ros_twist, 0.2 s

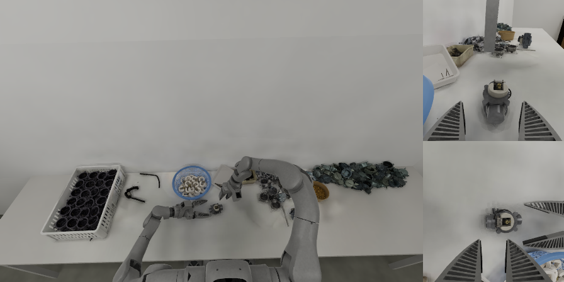R 497 -28 136, 2 28 -96, -25 93 27, 40. L 461 78 63, 26 -87 -42, -96 -28 0, 93. Camera -79 40 1299, 68 0 -73, -2 -100 -2

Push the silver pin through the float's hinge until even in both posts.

right_twist: {linear: {x: -0.006, y: -0.033, z: 0.029}, angular: {x: 0.00, y: 0.01, z: 0.00}}
right_gripper: {position: 0.051}
left_twist: {linear: {x: -0.020, y: 0.055, z: 0.058}, angular: {x: 0.01, y: 0.01, z: -0.01}}
left_gripper: {position: 0.095}
